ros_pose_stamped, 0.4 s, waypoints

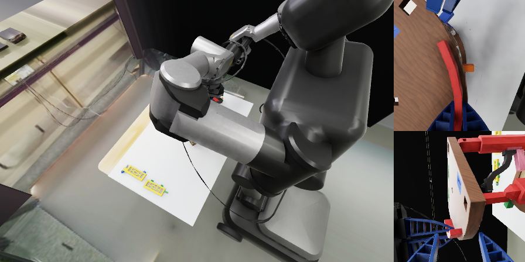R 351 -163 283, 14 97 -17, -4 -17 -98, 40. L 317 -63 287, 10 -21 -97, -96 -29 -4, 8. Camera 104 436 910, 24 -45 -86, -88 -47 0
right_pose: {position: {x: 0.3515, y: -0.1628, z: 0.2826}, orientation: {x: -0.764, y: 0.059, z: -0.043, w: 0.641}}
right_gripper: {position: 0.0399}
left_pose: {position: {x: 0.3167, y: -0.0631, z: 0.2874}, orientation: {x: 0.797, y: -0.593, z: 0.104, w: 0.052}}
left_gripper: {position: 0.0075}

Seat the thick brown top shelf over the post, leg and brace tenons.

right_pose: {position: {x: 0.3516, y: -0.1631, z: 0.2827}, orientation: {x: -0.764, y: 0.059, z: -0.043, w: 0.641}}
right_gripper: {position: 0.0400}
left_pose: {position: {x: 0.3189, y: -0.0594, z: 0.2840}, orientation: {x: 0.798, y: -0.592, z: 0.101, w: 0.047}}
left_gripper: {position: 0.0000}
